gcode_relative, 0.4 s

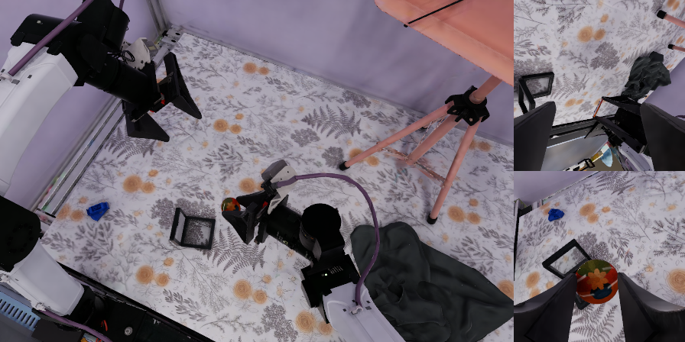R 301 114 144, 19 97 -15, 91 -23 -34, 42. L 391 274 208, 32 -46 -83, 54 -63 56, 83. Camera 152 1 760, 35 16 -92, 41 -91 0

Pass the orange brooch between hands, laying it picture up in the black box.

T1 G91 G1 X-16.7 Y28.6 Z-28.0 A-17.5 B-9.7 C20.2 S31.5
T2 G91 G1 X-0.4 Y-0.3 Z-0.6 A0.2 B-0.1 C-0.1 S84.3
